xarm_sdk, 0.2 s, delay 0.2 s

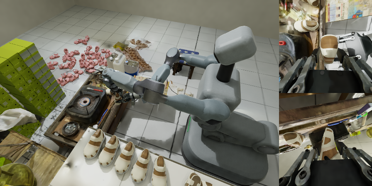R 667 128 114, 84 40 -37, -28 90 33, 47. L 664 102 151, 3 -23 -97, -100 -8 -1, 49. Camera 220 738 1093, 24 -59 -77, -93 -37 0
right.set_servo_cartesian([667.3, 128.4, 113.8, 137.9, 60.3, 159.2])
right.set_gripper_position(392)
left.set_servo_cartesian([664.2, 101.5, 150.8, -179.4, -13.4, -85.5])
left.set_gripper_position(413)

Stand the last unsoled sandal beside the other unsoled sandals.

right.set_servo_cartesian([667.4, 128.5, 114.0, 137.9, 60.2, 159.1])
right.set_gripper_position(596)
left.set_servo_cartesian([664.2, 101.6, 151.4, -179.4, -13.4, -85.7])
left.set_gripper_position(49)
